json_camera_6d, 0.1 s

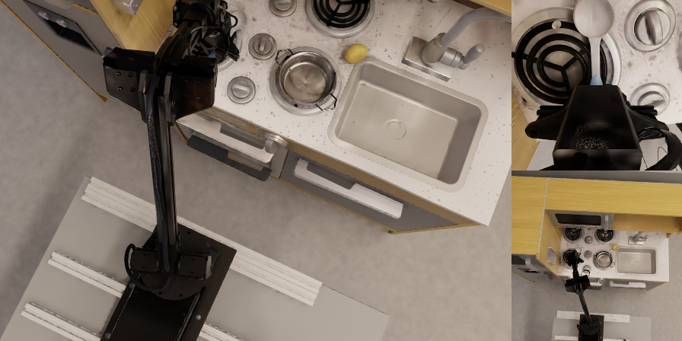R -72 -218 846, 0 16 99, 83 55 -9, 17. Camera 832, 0 -17 -99
{"arm": {"position": [-0.072, -0.218, 0.846], "rotation": [0.560, -0.818, 0.130, 0.829, 0.552, -0.094], "gripper": 0.017}}

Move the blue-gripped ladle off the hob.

{"arm": {"position": [-0.072, -0.225, 0.819], "rotation": [0.555, -0.824, 0.118, 0.832, 0.548, -0.084], "gripper": 0.000}}
